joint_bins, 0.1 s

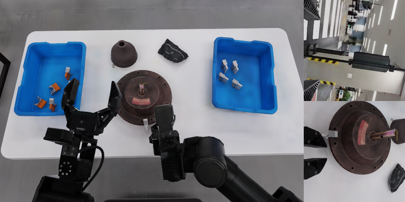R joints -7 -23 44 -119 -71 47 -71, 361 -29 90, 57 7 -82, 14 -99 1, 21. L joints 28 5 -9 -126 8 -6 1, 448 152 315, 98 -15 13, -16 -97 15, 104. Camera 147 5 864, 38 -1 -93, -1 -100 0

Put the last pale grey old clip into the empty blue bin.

129 130 131 129 131 127 127 52 128 128 128 128 128 128 128 255
